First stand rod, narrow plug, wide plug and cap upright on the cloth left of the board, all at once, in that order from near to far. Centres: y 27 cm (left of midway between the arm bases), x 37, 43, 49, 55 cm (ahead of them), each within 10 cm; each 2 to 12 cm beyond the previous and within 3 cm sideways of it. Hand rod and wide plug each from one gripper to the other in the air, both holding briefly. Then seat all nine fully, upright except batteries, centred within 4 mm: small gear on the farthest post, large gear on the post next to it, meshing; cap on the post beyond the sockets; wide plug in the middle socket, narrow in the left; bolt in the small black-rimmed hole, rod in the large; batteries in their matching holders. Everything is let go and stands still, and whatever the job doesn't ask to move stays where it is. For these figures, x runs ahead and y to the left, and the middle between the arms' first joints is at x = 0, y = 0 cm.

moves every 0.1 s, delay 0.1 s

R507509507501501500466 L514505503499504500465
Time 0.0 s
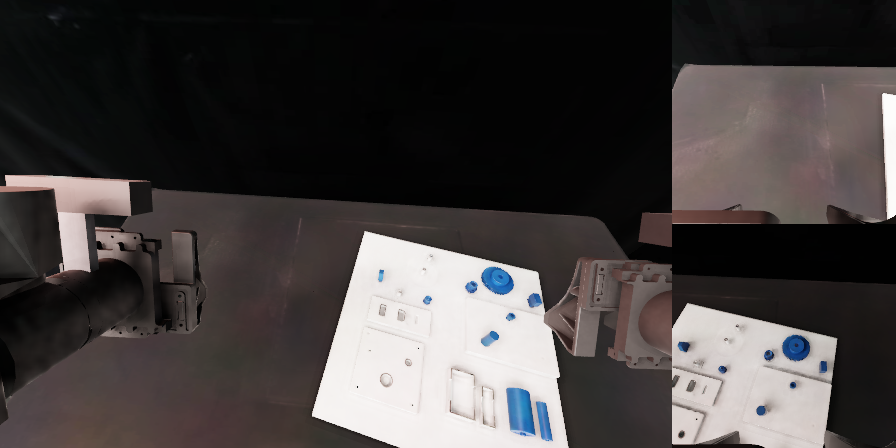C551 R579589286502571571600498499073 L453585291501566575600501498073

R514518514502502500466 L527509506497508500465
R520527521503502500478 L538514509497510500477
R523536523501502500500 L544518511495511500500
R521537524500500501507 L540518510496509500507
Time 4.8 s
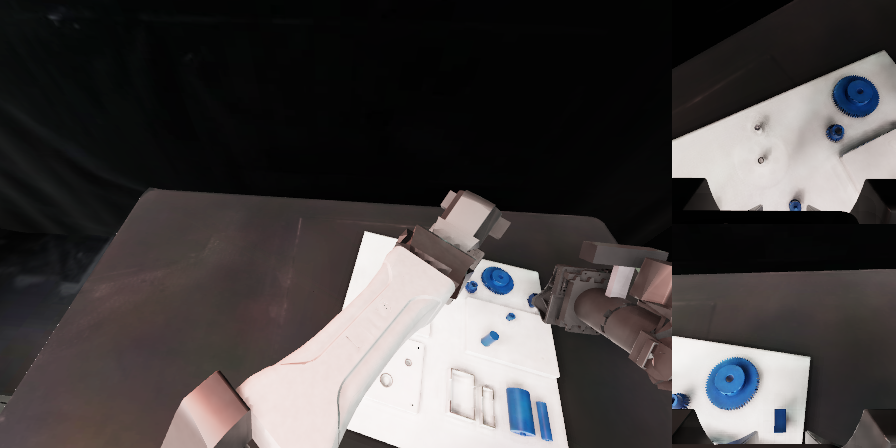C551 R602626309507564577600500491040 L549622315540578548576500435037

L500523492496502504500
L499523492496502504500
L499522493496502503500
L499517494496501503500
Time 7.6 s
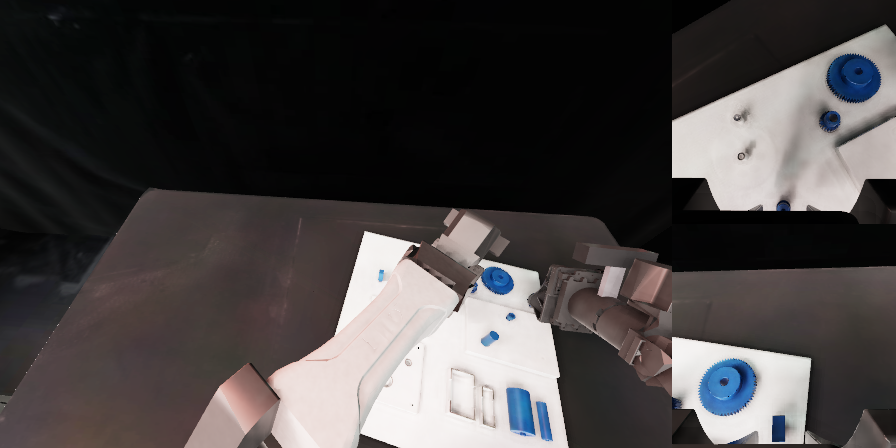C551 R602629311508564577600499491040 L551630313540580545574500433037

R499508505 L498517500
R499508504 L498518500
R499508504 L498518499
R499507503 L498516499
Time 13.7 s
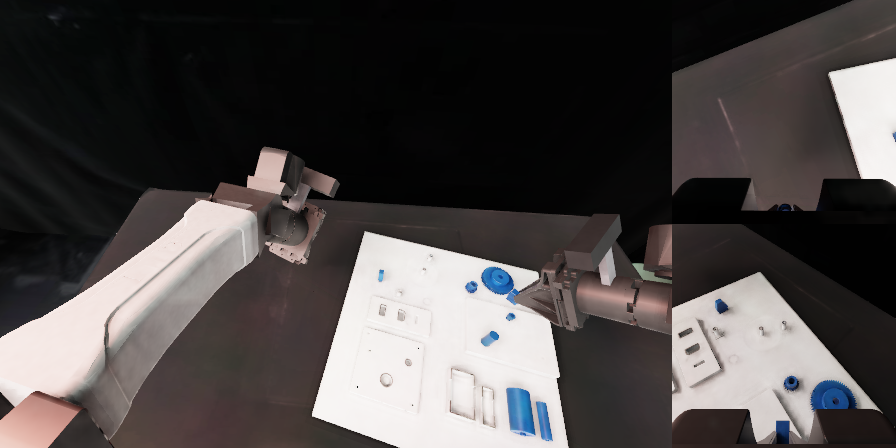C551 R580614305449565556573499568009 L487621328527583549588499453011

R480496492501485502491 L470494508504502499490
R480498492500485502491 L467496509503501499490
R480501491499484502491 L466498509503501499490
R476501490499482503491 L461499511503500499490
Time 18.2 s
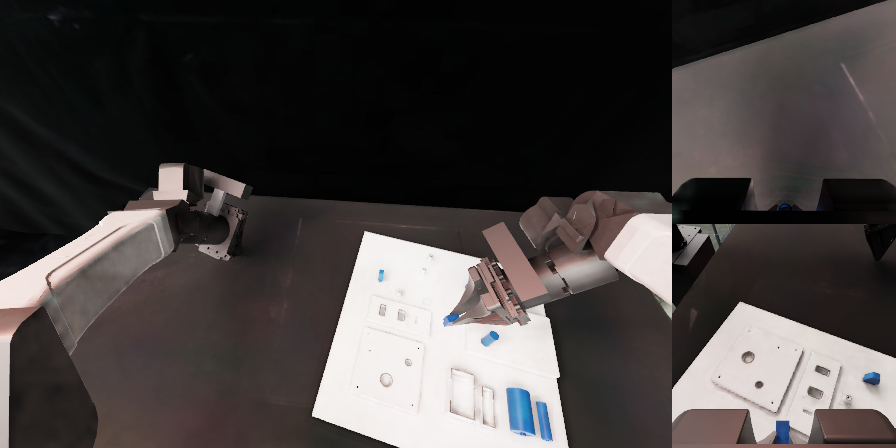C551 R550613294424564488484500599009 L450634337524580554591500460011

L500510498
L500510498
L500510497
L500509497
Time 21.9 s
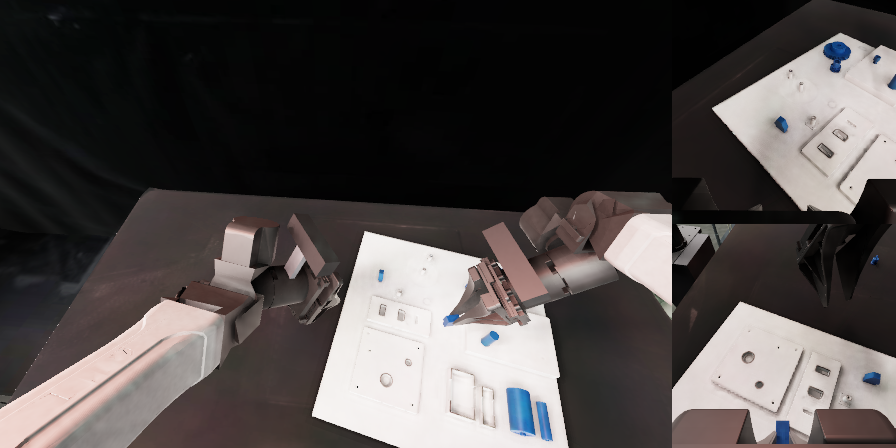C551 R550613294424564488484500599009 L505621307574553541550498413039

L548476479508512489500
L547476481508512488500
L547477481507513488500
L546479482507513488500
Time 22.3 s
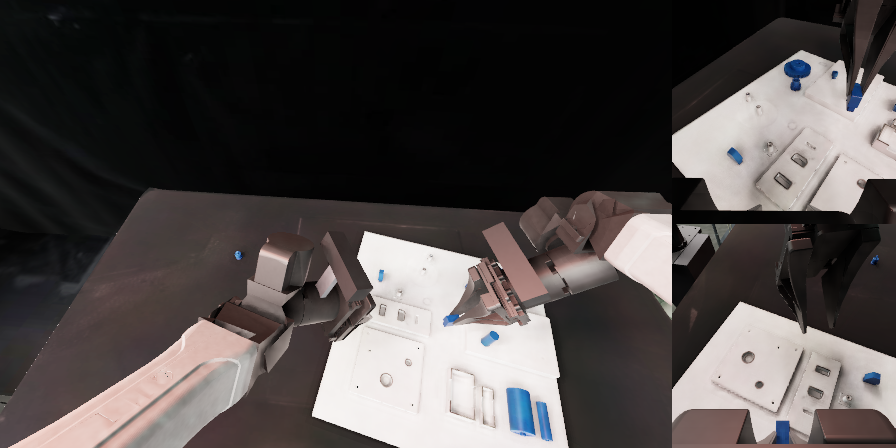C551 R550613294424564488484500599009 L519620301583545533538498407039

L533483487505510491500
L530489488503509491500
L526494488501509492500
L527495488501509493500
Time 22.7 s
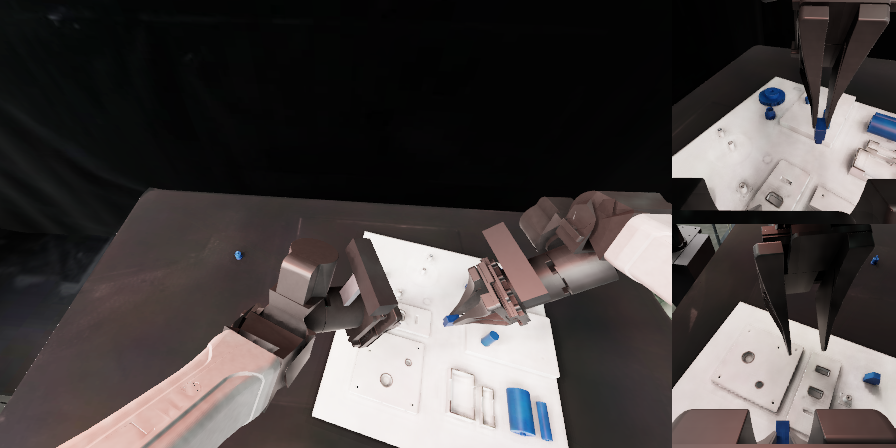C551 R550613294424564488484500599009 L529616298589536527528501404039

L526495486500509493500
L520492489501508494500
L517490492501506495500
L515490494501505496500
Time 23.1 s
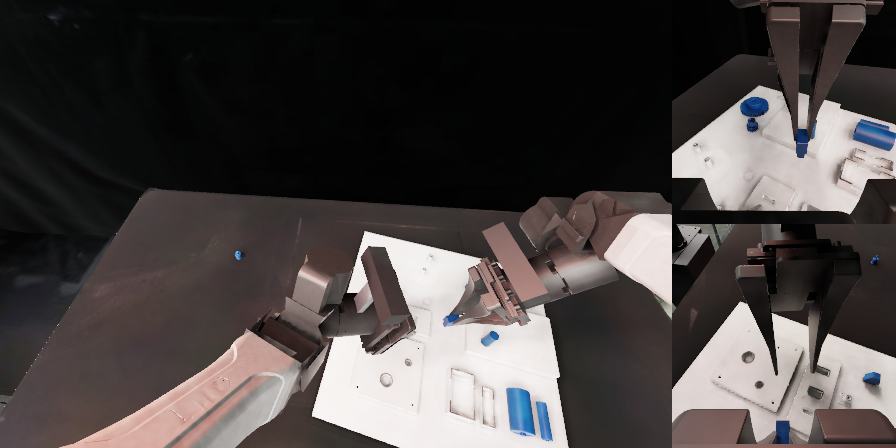C551 R550613294424564488484500599009 L535618295592532520521500402039

L516490495501504496500
L516490495501504497500
L516489496501503497500
L516487498502503496500
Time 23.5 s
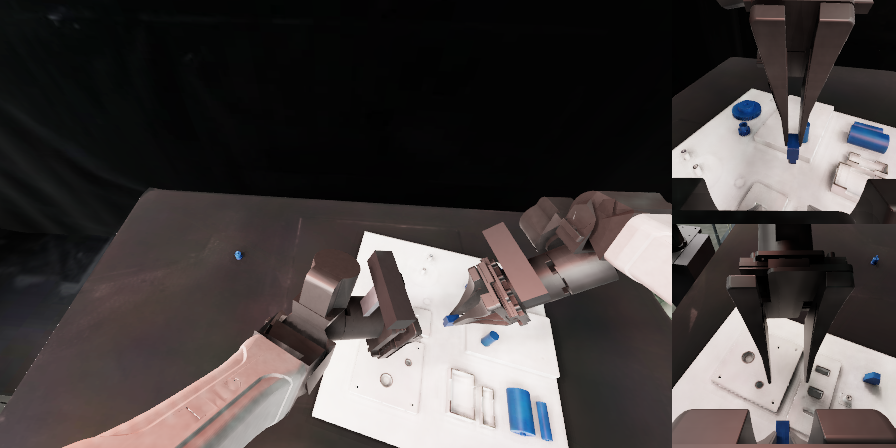C551 R550613294424564488484500599009 L538618293593531518519499402039

L514486499502503496500
L512486501502502497500
L509486501502502497500
L508486501502502497500
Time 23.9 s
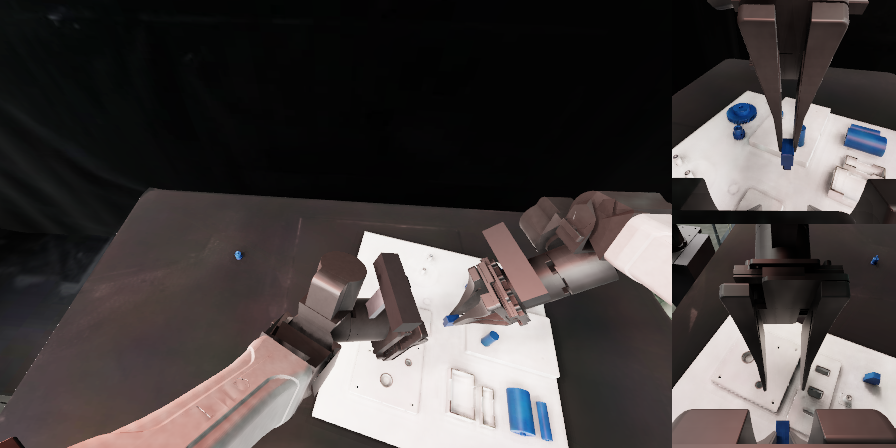C551 R550613294424564488484500599009 L540618293594530516518499402039

L508487501501501497500
L507488500501501498500
L507489500
L504493500
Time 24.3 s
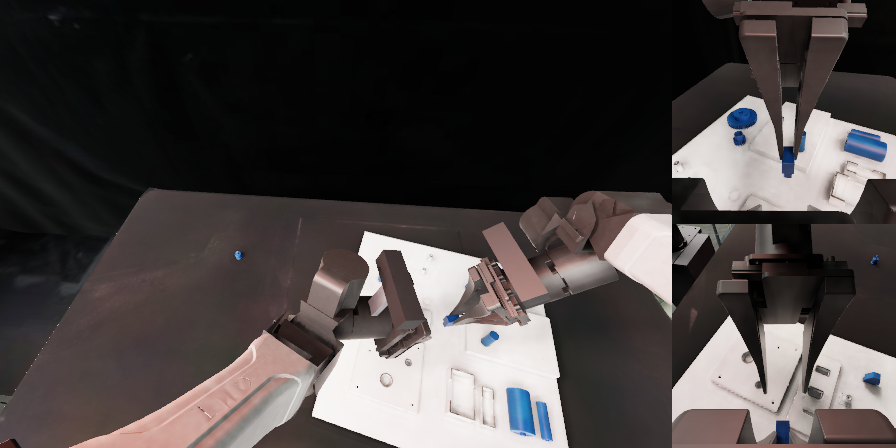C551 R550613294424564488484500599009 L541617293594529516517500401039

L501496500
L499498500
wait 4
L505497500501501499500
L510496500
L512495500
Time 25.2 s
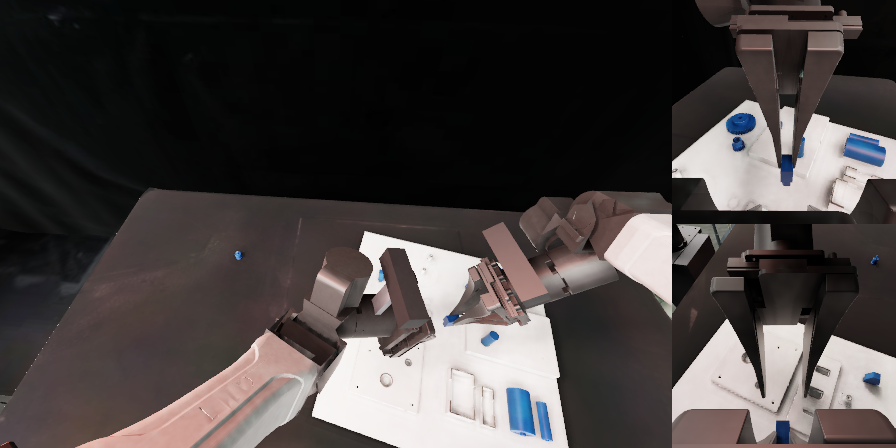C551 R550613294424564488484500599009 L542615293595528516516500401039

L513498500
L511504500
L509507502
L509510503
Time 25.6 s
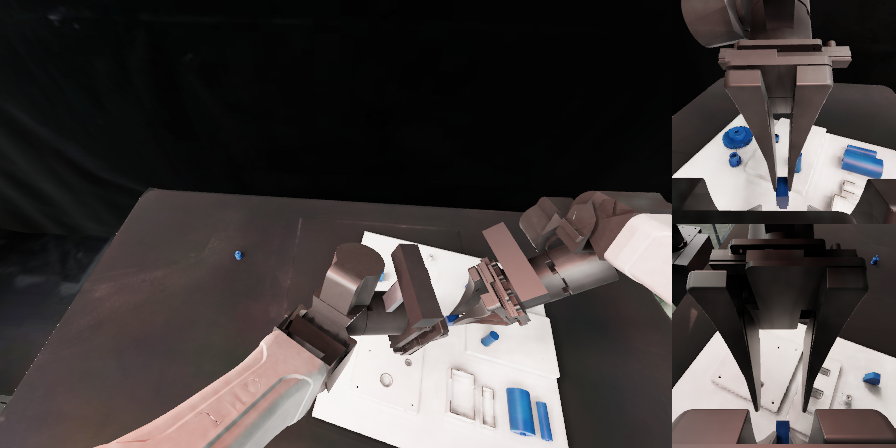C551 R550613294424564488484500599009 L546612293596526514514502401039

L509509504
L508509504
L506508504
L504509504
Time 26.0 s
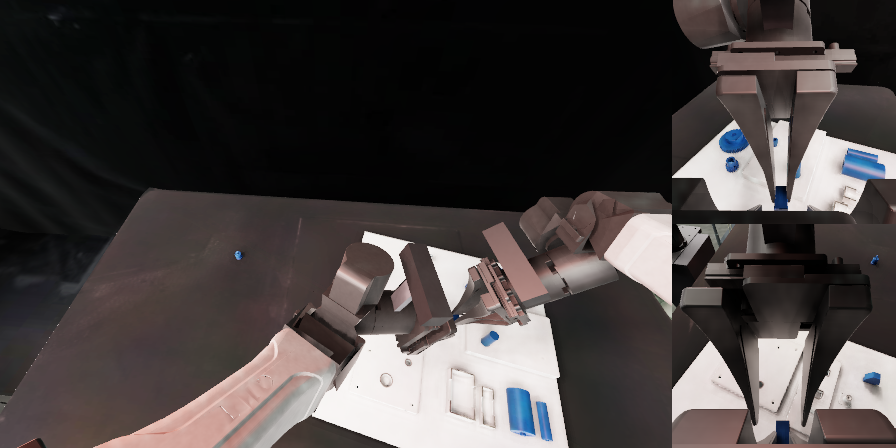C551 R550613294424564488484500599009 L549612293596526513513501401039

L502509503
L501509503
L501509503
L501509502
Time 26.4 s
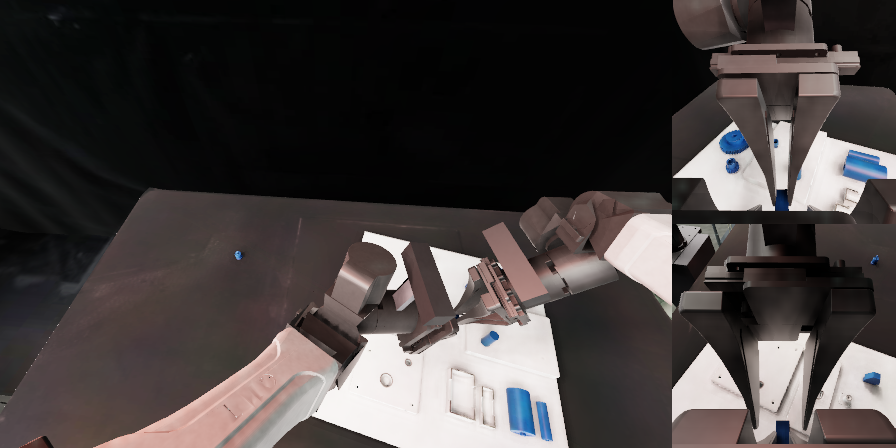C551 R550613294424564488484500599009 L549612293596526514514501401039

L501508502
L501505501
L500502501
hold
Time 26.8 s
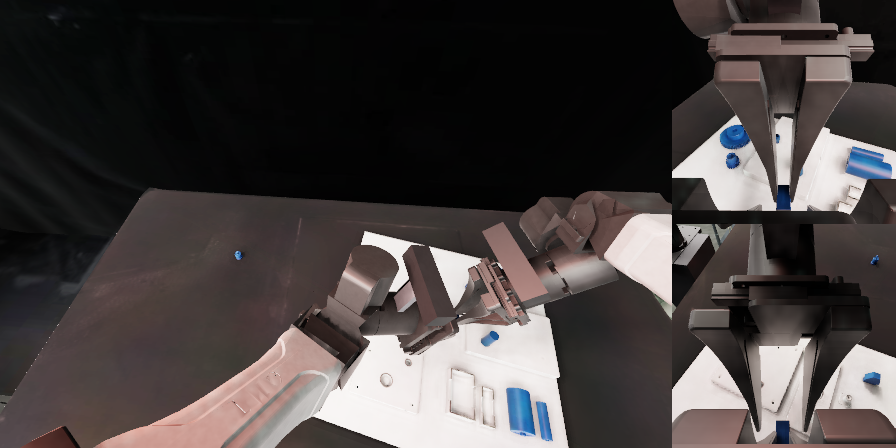C551 R550613294424564488484500599009 L550614294595527515515500401039

hold
hold
L500499500500501500461
L500500500500501500461
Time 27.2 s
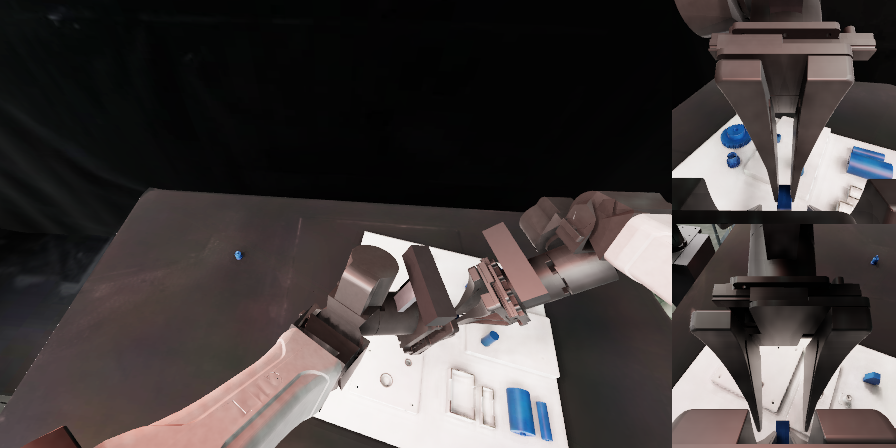C551 R550613294424564488484500599009 L550614294595528515516501401032

L500499500500501500475
L500500500500501500492
L500500500500501500492
L500500500500501500492
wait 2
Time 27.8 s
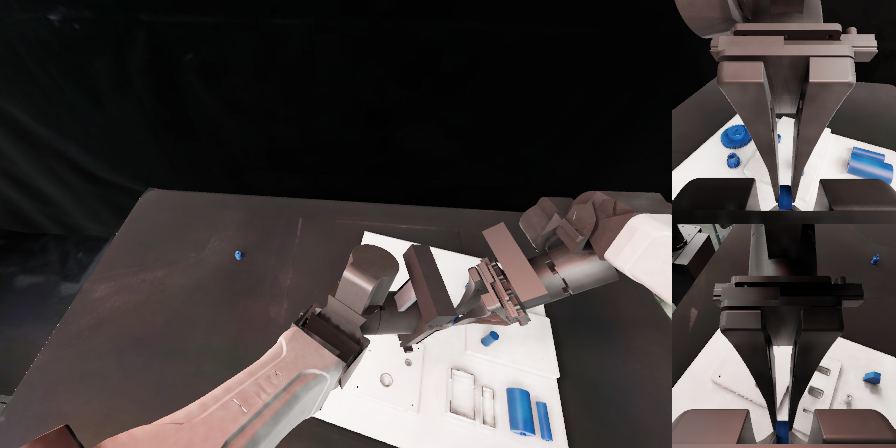C551 R550613293424564488484500599009 L550614294595527515515500401009

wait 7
R500500500500500500531
R500499500500500500531
R500500500500500500528
R500500500500500500507
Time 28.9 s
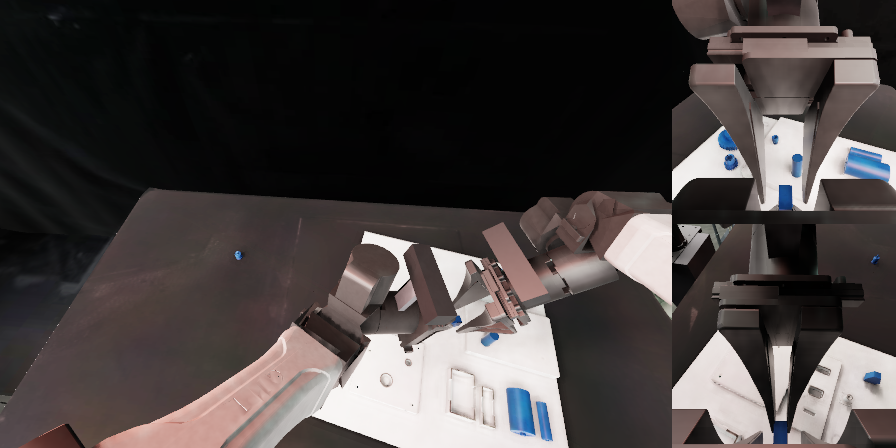C551 R550613293424564488484500599037 L550614293595527513514500401009

hold
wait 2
R509488502500506500500
R518477503500513500500 L499501501
R522473504500520499500 L485500500500498500492
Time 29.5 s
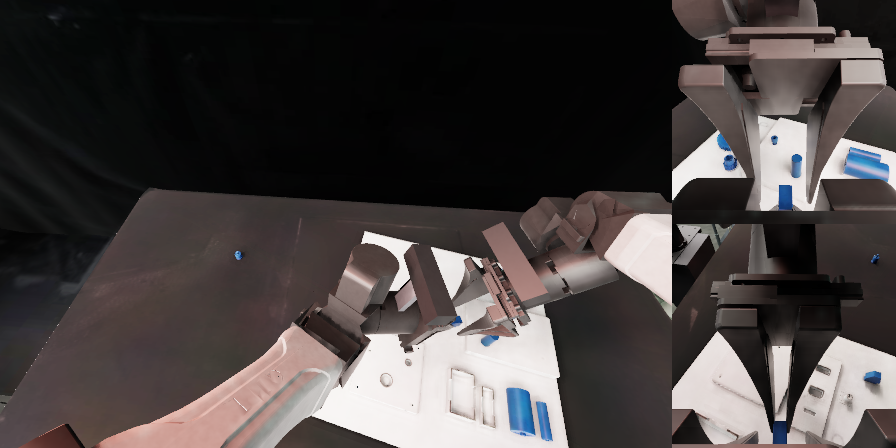C551 R551613293424564489486501599041 L550614293595527513514500401009

R522470505502525499500 L470499499500497500492
R514477504503525499500 L458500501500494500492
R508487505502523499500 L452495506501491499492
R506494508502521499500 L457487509503490498492
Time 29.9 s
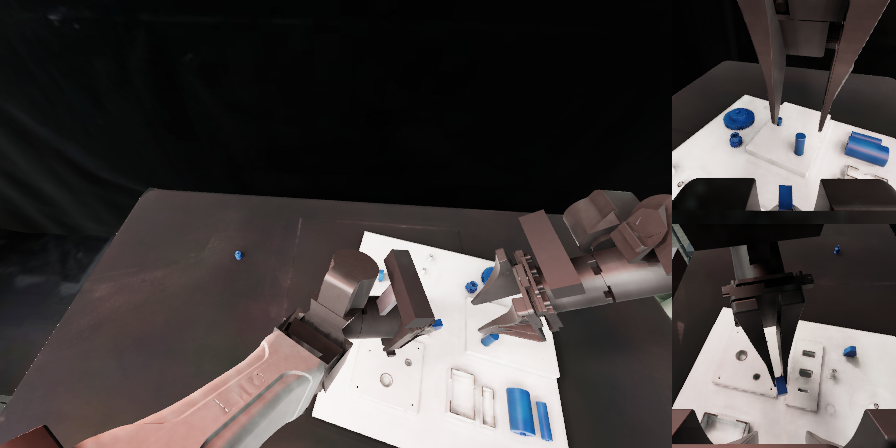C551 R556606292424565505508501600041 L541618294594530517519497402009

R508498510502520499500 L460485510505492497492
R510498510502520498500 L460486510505493497492
R511496510503521498500 L458489511504493498492
R511495511504516498500 L470490506504495498492
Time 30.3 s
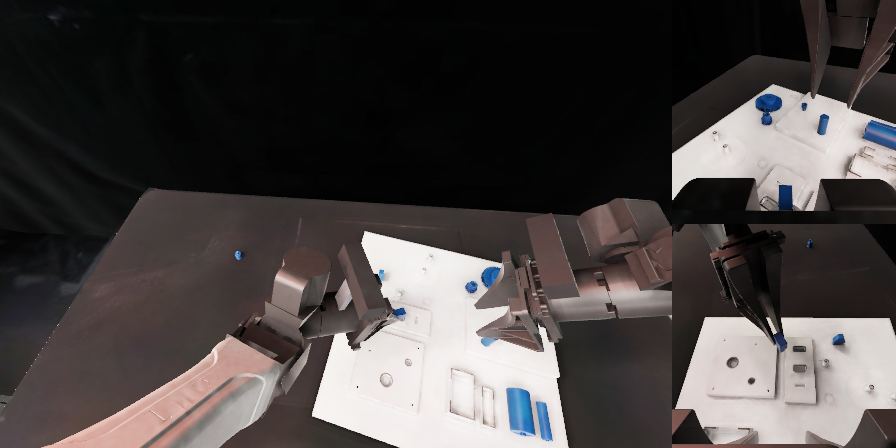C551 R557607292426566517525504597041 L527618298591530528530497405009

R511495510504516498500 L471490504504497498492
R512496510504517497500 L468491504504497498492
R512498507503519497500 L462491506503496498492
R511496507503516497500 L469491505503497498492
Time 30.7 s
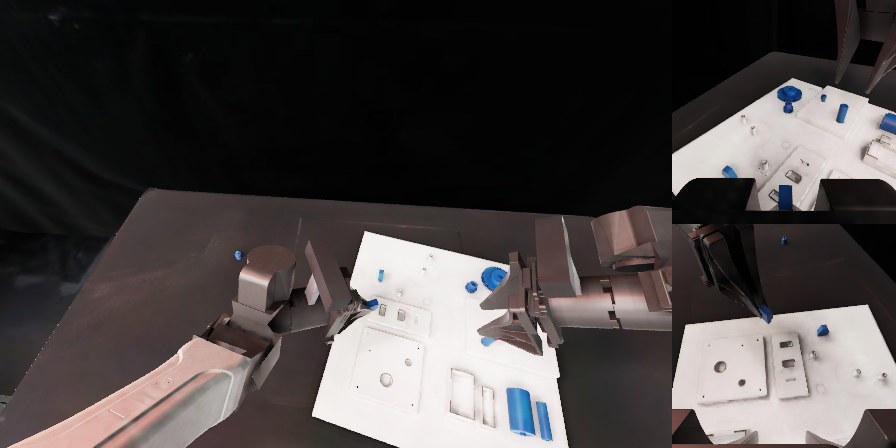C551 R559607292430566527539503592041 L517619301589530534537498407009

R511495509504516498500 L469491505503497498492
R511497509503517498500 L469493503503498499492
R512499506502519498500 L463495503502498499492
R510497506503516498500 L471494500
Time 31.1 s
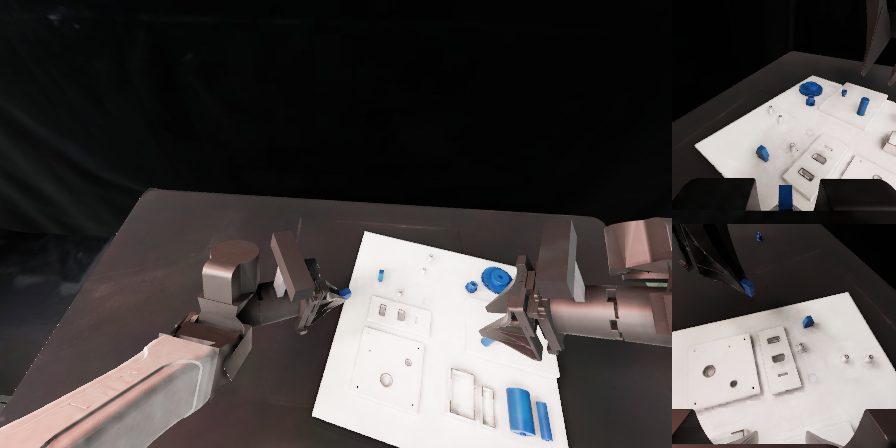C551 R560608292436567536551503586041 L505619306587529541543499410009

R510496507503516498500 L470496500501498499492
R510496507504517498500 L470496500501498499492
R511498506503519498500 L464497502500498499492
R509497506503515498500 L471498500
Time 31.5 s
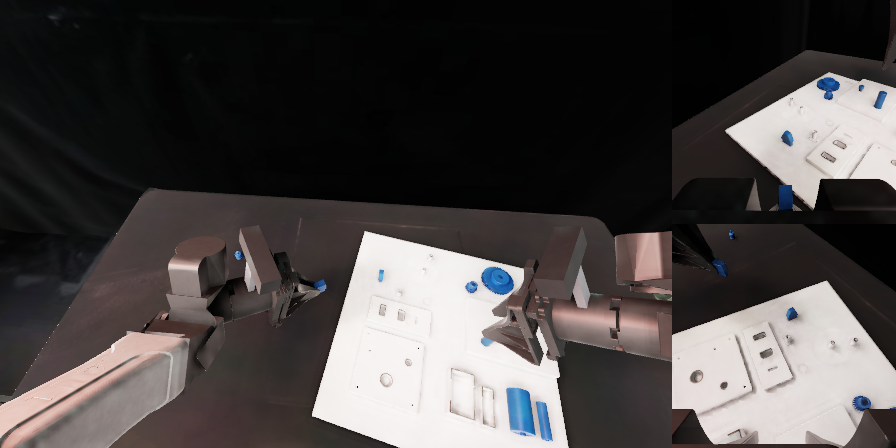C551 R563609292442568545564503577041 L494619309584529546548500412009

R509496507503516498500 L470499502500498499492
R508497507503517498500 L471498505501498499492
R508499504503518498500 L466499508501497499492
R506497504503514499500 L473499507
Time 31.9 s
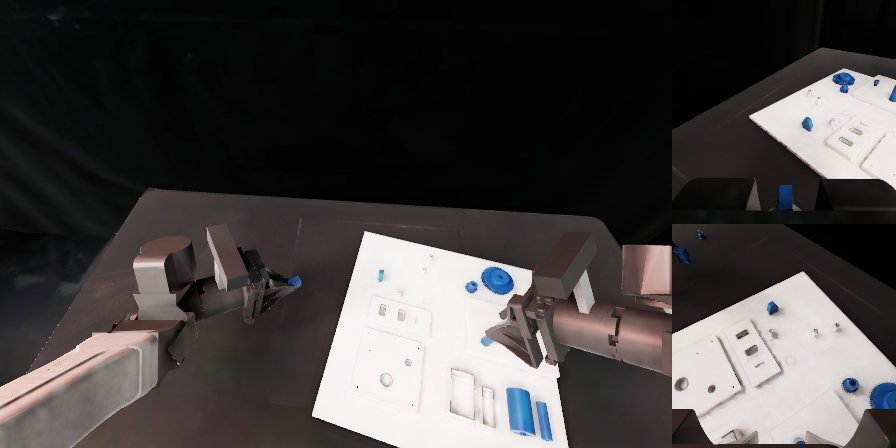C551 R565610291451569552574502567041 L483619311581529551553500415009

R507497505503515499500 L471502507500497499492
R508497505503517499500 L470504506499498499492
R507498503503518499500 L465505509499497499492
R506497504503515499500 L473503506
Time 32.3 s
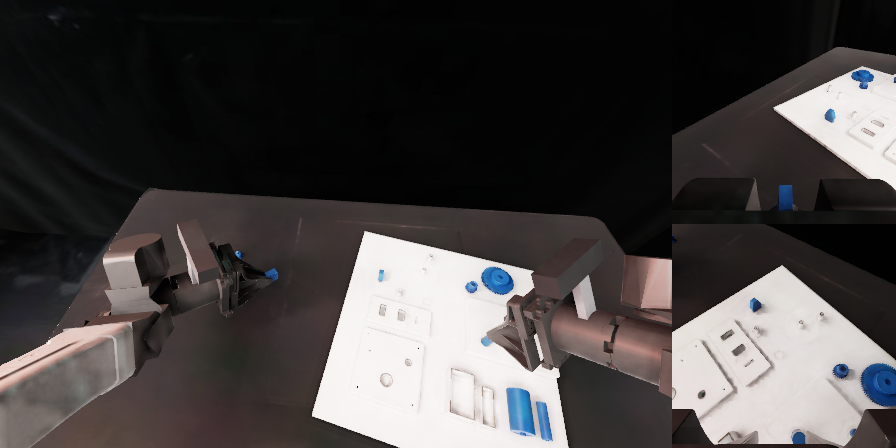C551 R566612291459570558583502556041 L472620315578528556558501418009

R506496505503515499500 L472504506499496499492
R507497505503517499500 L471505506499496498492
R507499503503518499500 L466507510499495498492
R506498503503515499500 L473505507499496499492
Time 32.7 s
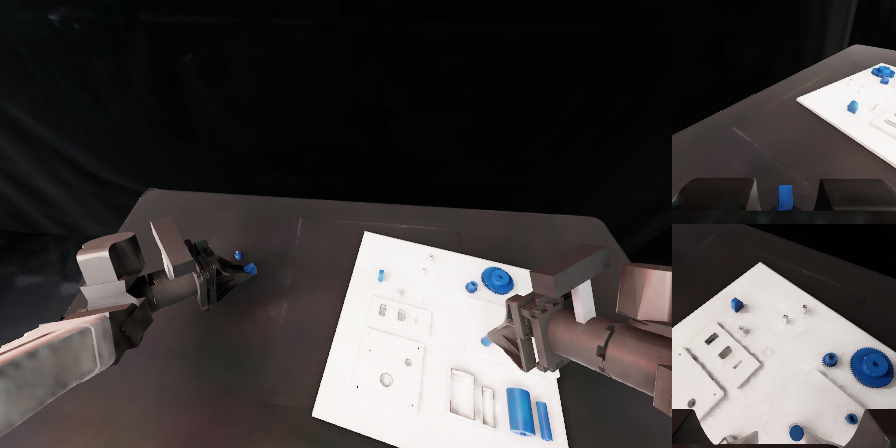C551 R568613290468571563590502544041 L461622318574529561563500423009

R507498504503518499500 L473509507500495499492
R508498504503520499500 L476512506500496499492
R507498503503519500500 L480513507500497499492
R508498503502520500500 L487516505
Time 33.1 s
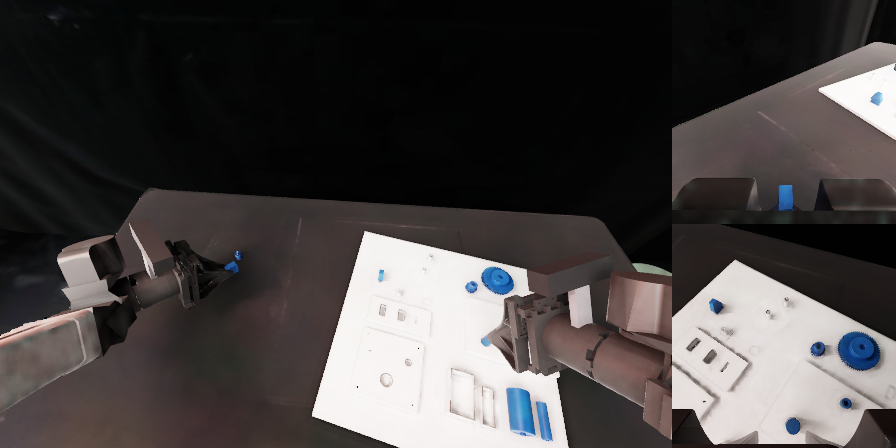C551 R569615290478572566595501530041 L452626321570530565568498427009

R508498504503520500500 L493513503
R507499504503520500500 L499512503504501500492
R506498503503515500500 L501507502504501500492
R505500503503510500500 L501503500503501500492
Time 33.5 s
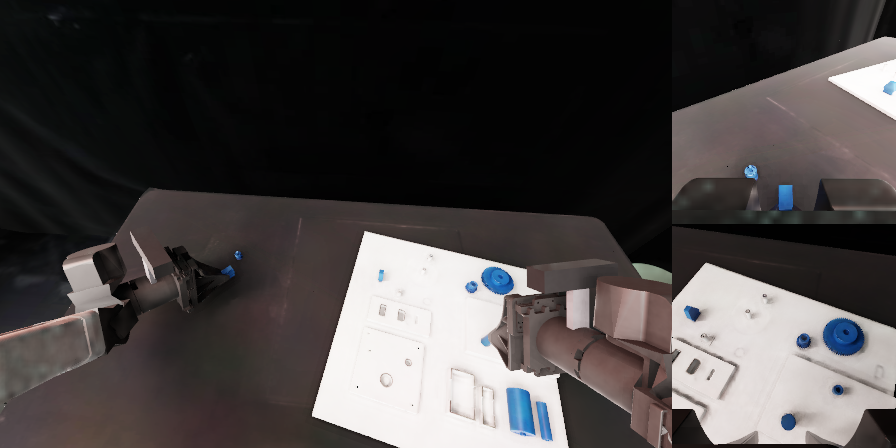C551 R570616289490573568599501514041 L449632322569530566570498429009

R504501504504506500500 L502500498
R502504504504504499500 L502500497
R501505504503503499500 L502501497
R501504505504502499500 L502501496
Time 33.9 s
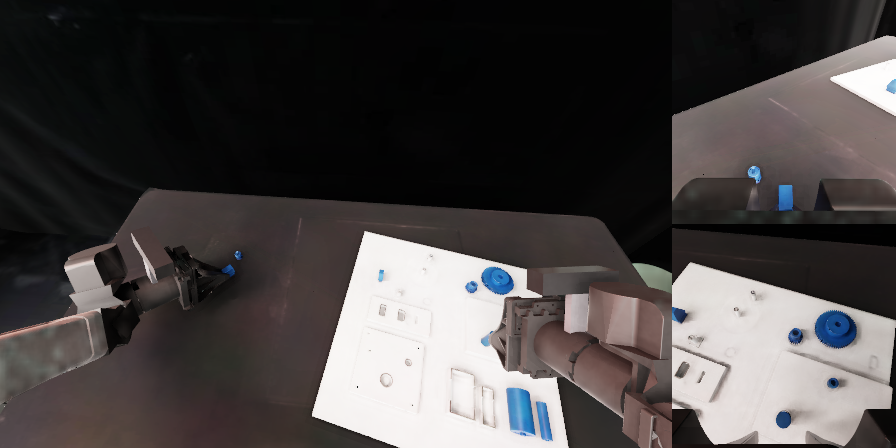C551 R571618289494573568600501509041 L449632323568529567570499429009

R500504506504502500500 L503501496
R500505505503501500500 L502501497
R500503505 L501499498
R500501505 L501498500
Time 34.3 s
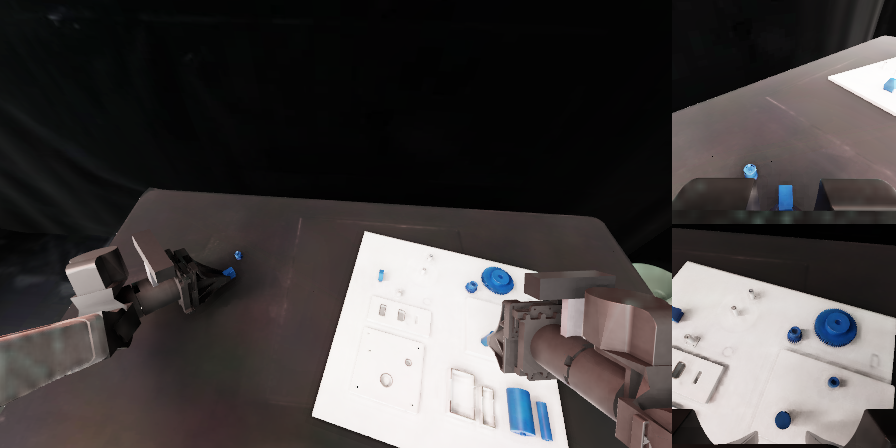C551 R571620289494572569600501508041 L449633322569529566569499428009

R500501504
R500502503
R500502503
R500502503
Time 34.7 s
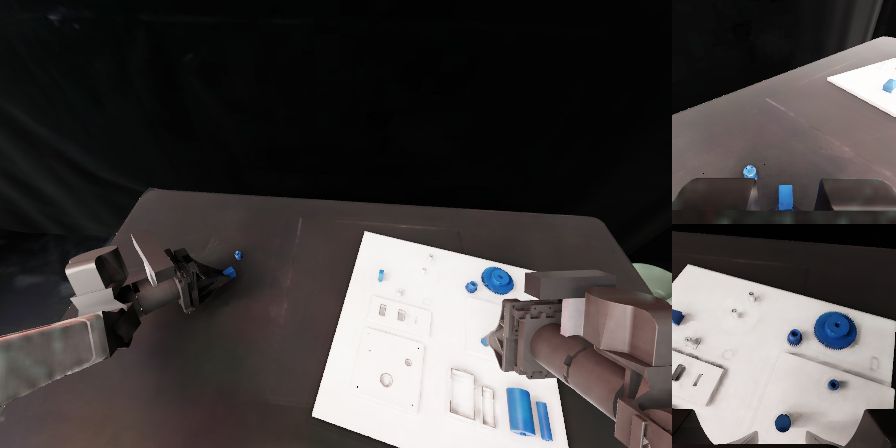C551 R571620290494571570600501508041 L449632322569529566569499428009

R500502502
hold
hold
hold
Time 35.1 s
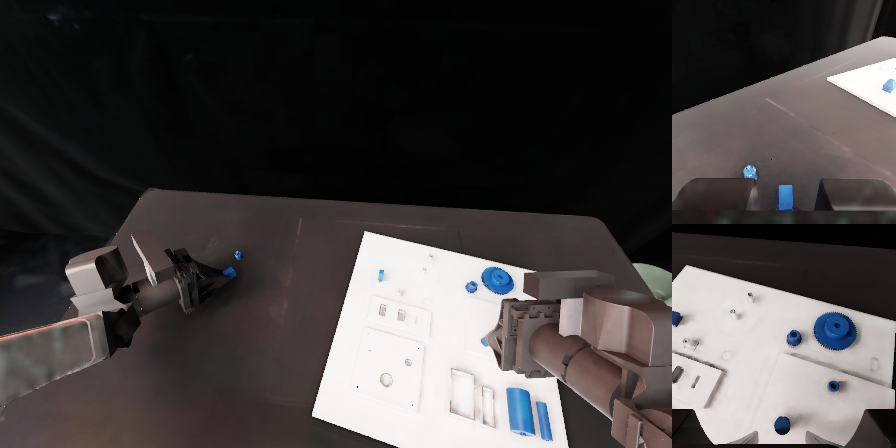C551 R571620290494570571600500508041 L449632322569529566569499428009

hold
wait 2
R500504501 L500503500
R500508503 L500505500499500501492
R500509503 L500506500
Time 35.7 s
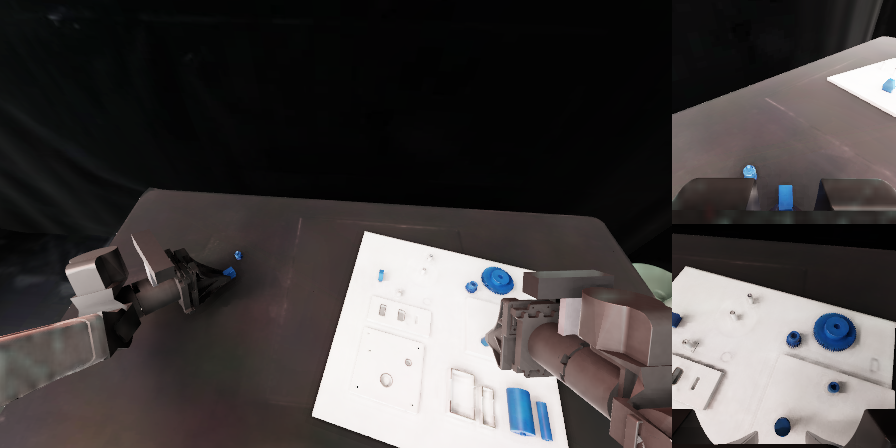C551 R571621291495570571600500507041 L449633322569529566569499428009

R500508503 L499507501
R500506504 L499509501
R500504504 L499509501
R500504504 L499511501
